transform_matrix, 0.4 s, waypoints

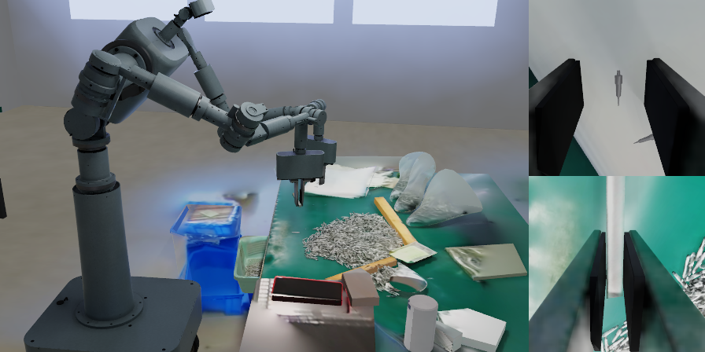R 509 0 83, -1 1 -100, 97 25 -1, 9. L 569 361 27, 1 0 -100, 82 -58 0, 36. Camera 570 -1776 821, -9 93 -34, 99 10 0
right matrix: -0.250 0.968 -0.008 0.509 0.968 0.250 0.008 0.000 0.010 -0.006 -1.000 0.083; gripper: 0.009
left matrix: 0.579 0.815 0.008 0.569 0.815 -0.579 0.005 0.361 0.008 0.004 -1.000 0.027; gripper: 0.036

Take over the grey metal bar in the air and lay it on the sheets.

right matrix: -0.252 0.968 -0.009 0.509 0.968 0.252 0.008 0.000 0.010 -0.006 -1.000 0.083; gripper: 0.000
left matrix: 0.515 0.857 0.007 0.564 0.857 -0.515 -0.014 0.349 -0.008 0.014 -1.000 0.084; gripper: 0.034
